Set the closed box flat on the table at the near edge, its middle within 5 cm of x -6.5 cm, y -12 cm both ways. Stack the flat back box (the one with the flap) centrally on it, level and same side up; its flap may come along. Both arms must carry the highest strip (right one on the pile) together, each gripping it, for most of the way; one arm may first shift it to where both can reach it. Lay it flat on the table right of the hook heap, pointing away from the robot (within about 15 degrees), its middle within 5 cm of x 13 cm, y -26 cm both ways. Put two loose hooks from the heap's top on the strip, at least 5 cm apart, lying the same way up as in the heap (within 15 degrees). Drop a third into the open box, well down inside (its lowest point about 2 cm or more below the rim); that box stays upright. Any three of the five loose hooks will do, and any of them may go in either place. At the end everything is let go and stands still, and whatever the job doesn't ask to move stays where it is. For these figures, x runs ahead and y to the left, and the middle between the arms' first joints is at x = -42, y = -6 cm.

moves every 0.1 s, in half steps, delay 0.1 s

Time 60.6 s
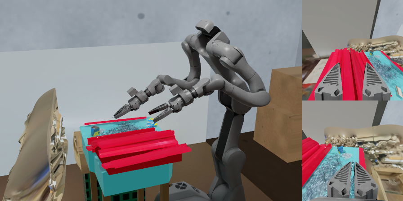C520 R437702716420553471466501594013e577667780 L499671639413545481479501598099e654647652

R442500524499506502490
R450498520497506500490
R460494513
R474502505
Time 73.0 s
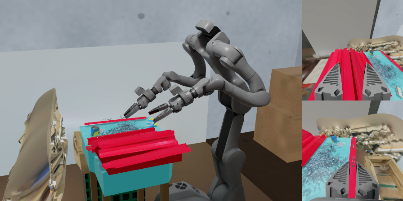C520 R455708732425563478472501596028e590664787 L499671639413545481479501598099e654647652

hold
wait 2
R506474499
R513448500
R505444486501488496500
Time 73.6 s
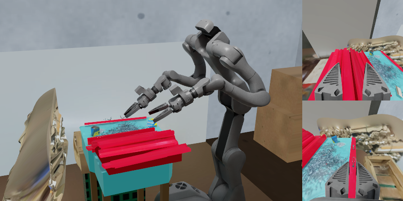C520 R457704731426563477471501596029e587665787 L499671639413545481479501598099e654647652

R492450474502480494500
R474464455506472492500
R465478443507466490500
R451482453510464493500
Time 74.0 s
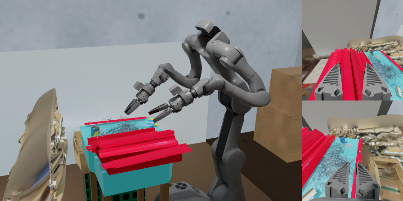C520 R457699722437569465454502589029e569666788 L499671639413545481479501598099e654647652

R448486456512462491500e302466583
R443486459513464490500e306448561
R436482462514470491500
R438484456515486486505
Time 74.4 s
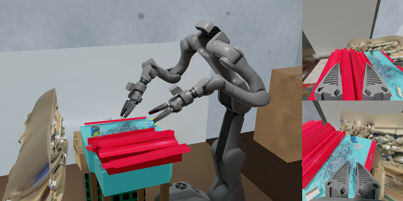C520 R452700711455578456433503574029e536659797 L499671639413545481479501598099e654647652

R441486453519500482505
R438484446520510480509e316356499
R423476457522516484507
R418468483517518490500e366352494
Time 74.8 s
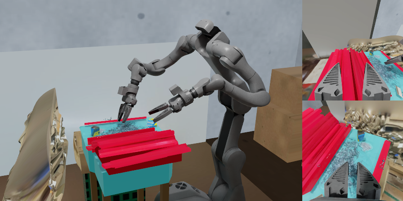C520 R451705699471590466431505572038e509643793 L499671639413545481479501598099e654647652

R412462484516520492506e393368462
R419454471511516496506
R447460457506510495500
R475480464506506492500e467448435
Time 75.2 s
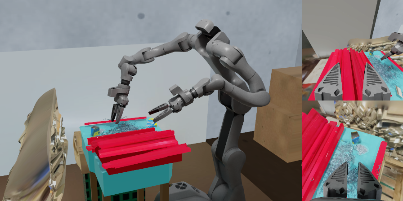C520 R440703696476595479440502580043e493625785 L499671639413545481479501598099e654647652

R482484474505502496500
R482480474502502497500
R491490478504502495500
R494494481504502495500e484458468
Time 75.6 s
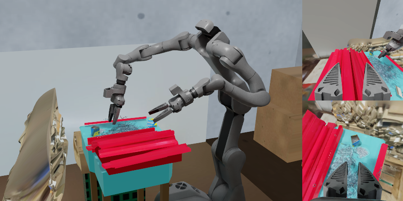C520 R437702693479596483442501581043e490618777 L499671639413545481479501598099e654647652

R496494482504502495500e482454474
R480478480501504498500
R484482478
R495492484502500497500
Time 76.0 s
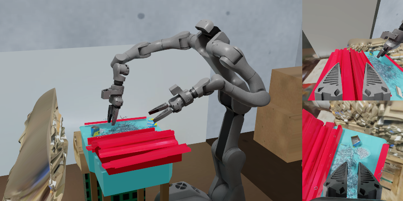C520 R436703690482597486444501583043e488613771 L499671639413545481479501598099e654647652

R498494489e491464478
R502492491e492466491
R487478488
R496486489
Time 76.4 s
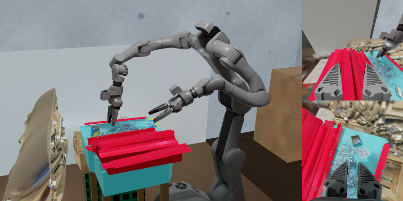C520 R436703690483598488443500582043e487610769 L499671639413545481479501598099e654647652

R499492492
R499494494
R500494493
R500492493
R499492494
R499494494
R498494493
R496494495
R498494496
R499494494
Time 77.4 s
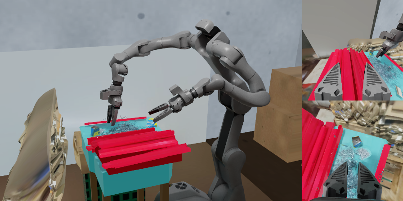C520 R436703690483598487443501582043e487609769 L499671639413545481479501598099e654647652

R499494494
R498494496
R498494496
R498494496
R498494496
R498494496
R498494496
R500494497
R500496497
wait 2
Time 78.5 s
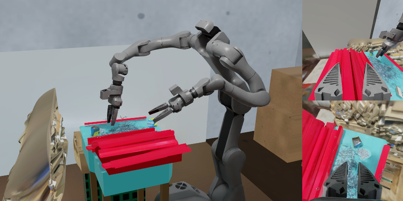C520 R436702689483598487443501582043e487609768 L499671639413545481479501598099e654647652

hold
R500504497
R498508496
R496510495
R497512498e497484490
R501516498e496482492
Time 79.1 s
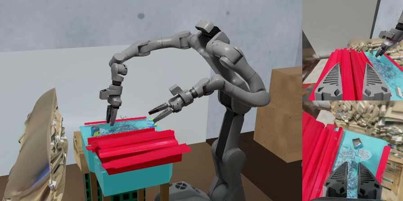C520 R436705689483598487443501582043e487608767 L499671639413545481479501598099e654647652

R492500494
R493502492500502500488
R497510498500500500488
R501514498501500498494
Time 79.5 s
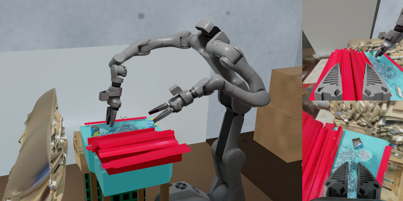C520 R435704687483598486444502583030e487607766 L499671639413545481479501598099e654647652

R499516502e499492492
R502518501e500492493
R496504492
R496506495
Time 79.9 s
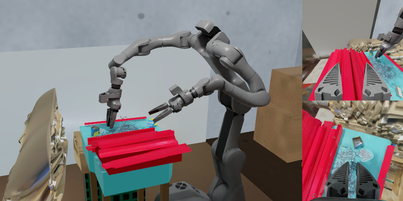C520 R434707687483598487444501583031e487606764 L499671639413545481479501598099e654647652

R497512498
R499516502
R502518504
R502520504
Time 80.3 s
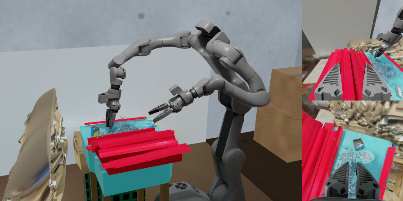C520 R434708686483598487444502583031e487607762 L499671639413545481479501598099e654647652

R502520504
R502520504
R502518504
R504518505
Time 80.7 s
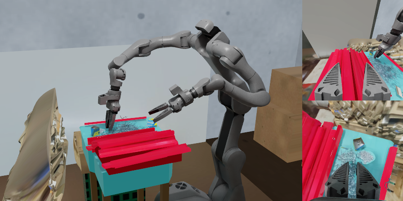C520 R433710685483598487444502583031e488608762 L499671639413545481479501598099e654647652

R504518505
R501518506
R501518506
R504518505
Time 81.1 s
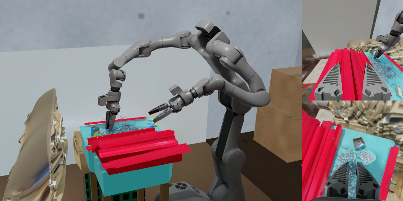C520 R433711685483598487444502583031e488609761 L499671639413545481479501598099e654647652

R504516505
R504516505
R504512505
R504510505
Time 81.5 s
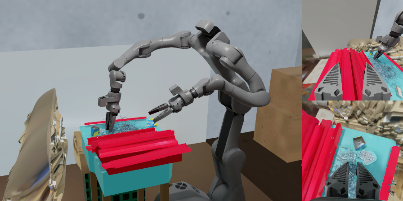C520 R433713685483598487444502583031e488609761 L499671639413545481479501598099e654647652

R504510505
R504510505
R502510507
R502508507
R504508505
R504508505
R504508505
R504510505
R504510505
R502506504
R502506504
R502506504
R502506504
R502506504
R502506504
R502504504
R500500500
hold
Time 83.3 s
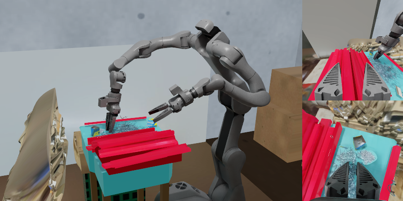C520 R433713685483598487444501583031e488609761 L499671639413545481479501598099e654647652

hold
hold
hold
R503500502500500500493
R505500504500500500493
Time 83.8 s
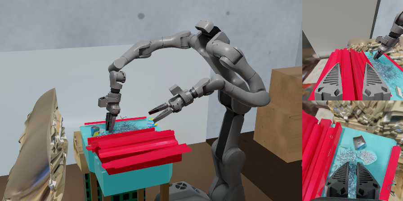C520 R433713685483598487444501583029e488609761 L499671639413545481479501598099e654647652

R503498502500500500470
R503498502498500499475
R502494501498500499491
R501494498500500500492
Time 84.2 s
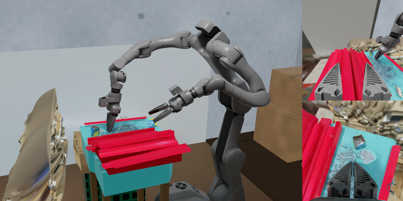C520 R434713686483598487444501583008e488609762 L499671639413545481479501598099e654647652

R500494497500500500492
R498472496
R498448493
R493432492
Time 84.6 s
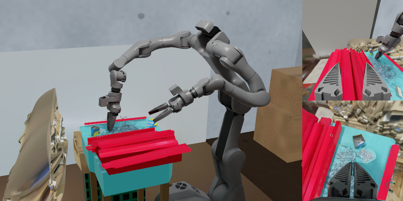C520 R434710687484598488444500583008e488608762 L499671639413545481479501598099e654647652

R492430491
R493452492
R495474494
R499488494
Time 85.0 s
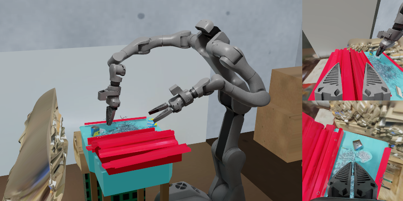C520 R433702686483598488444500583008e487604762 L499671639413545481479501598099e654647652

R499490494
R498490493
R498490493
R498490493
R498490493
R498490493
R499490492
R499490492
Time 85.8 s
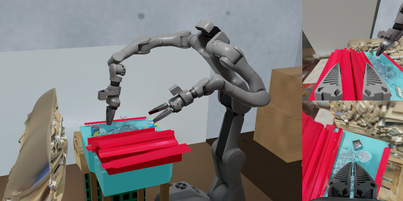C520 R433702686483598488444500583008e487604763 L499671639413545481479501598099e654647652

R499492494
R499492494
R499492494
R499492494
R499492494
R500496497
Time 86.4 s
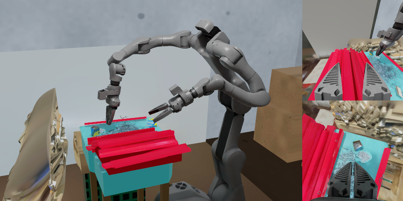C520 R433701686483598488444501583008e486604763 L499671639413545481479501598099e654647652

hold
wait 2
R495494496494500508492
R489490494488498516492
R477486498484498525492
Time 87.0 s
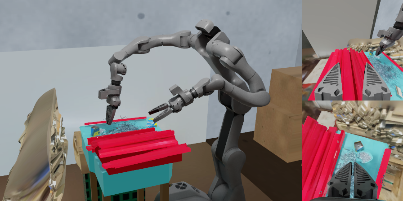C520 R433700684479596483443501582008e486604769 L499671639413545481479501598099e654647652

R474484498480498530492
R477486498477498530492
R478488499478498529492
R481490496477498528492e518520576
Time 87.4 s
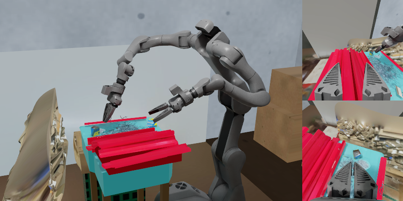C520 R427695682459586469440500580008e487606786 L499671639413545481479501598099e654647652

R482490494476498529492
R481492498477498530492
R484494498477498528492
R487498498478498526492
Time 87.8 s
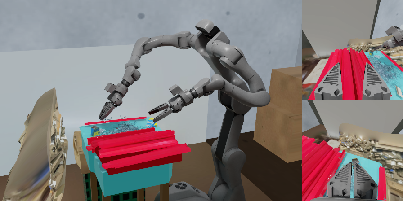C520 R422690680442568455438500579008e491612798 L499671639413545481479501598099e654647652

R487498498477498528492
R490504497475496526492
R490510500476496525492
R484516501476498525492
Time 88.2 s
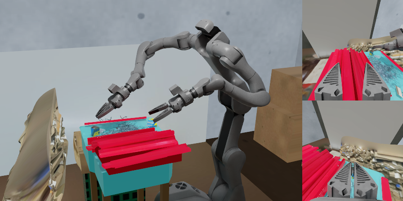C520 R417686678432545443436500577008e497620804 L499671639413545481479501598099e654647652

R488522499476498525492e540572500
R501526498486498515492e530556497
R503528500490498510492
R496514495488498513492
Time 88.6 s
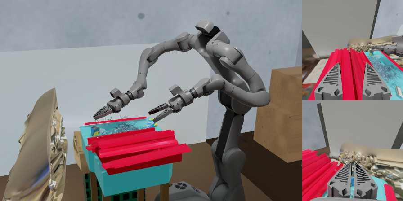C520 R414688678427528438435500576008e502630804 L499671639413545481479501598099e654647652

R498512496488498513492
R502512494489498512492
R499510494489498512492
R500510493489498512492
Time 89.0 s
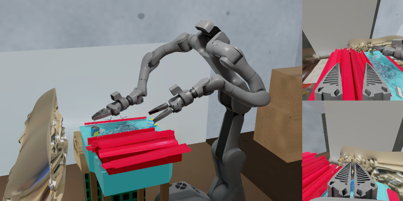C520 R412689677425516435434500575008e505636801 L499671639413545481479501598099e654647652

R500510493490498510492
R506508495494498505492
R508506496
R508504496
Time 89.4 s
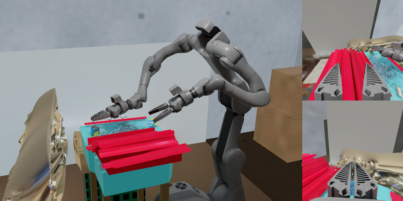C520 R411690677425510434434500575008e508641798 L499671639413545481479501598099e654647652

R507502498
R507502498
R507502498
R507502498
R507502498
R507502498
R506502499
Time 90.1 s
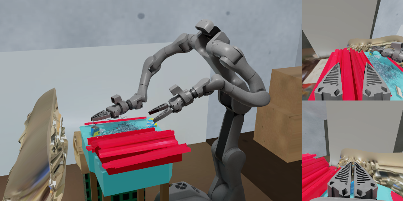C520 R412690676425510434434500575008e508641798 L499671639413545481479501598099e654647652

hold
hold
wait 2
R500510500
R501518498
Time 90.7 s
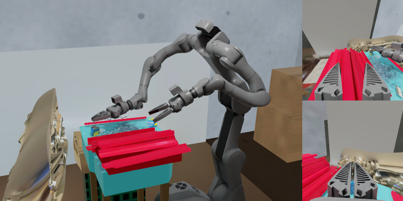C520 R412690676426510434434500575008e509642797 L499671639413545481479501598099e654647652

R502530497
R502534497
R501532498
R500526500
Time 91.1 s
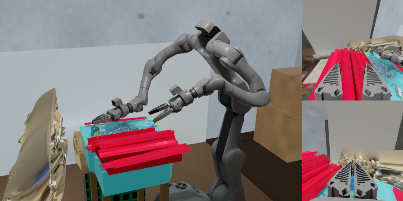C520 R412696676426509434433500574008e510645795 L499671639413545481479501598099e654647652

R499514502498500499524
R499506502498500499524
R499502502500502500520
hold
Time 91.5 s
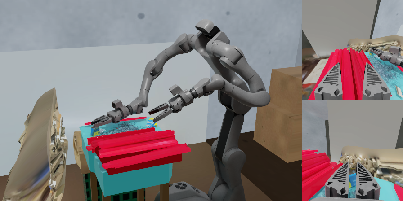C520 R412698676426509434433500575030e511646793 L499671639413545481479501598099e654647652

hold
hold
hold
R508484506
R516466512
